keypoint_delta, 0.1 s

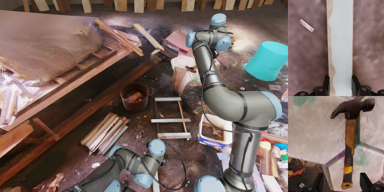R 464 572 866, 21 94 28, -44 -17 88, 60. L 46 918 212, 0 100 -1, 100 0 7, 36. Camera 946, -1 76 65, 100 2 0

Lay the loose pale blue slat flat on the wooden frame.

R500500500502500496498499504 L523464513464500501536500501
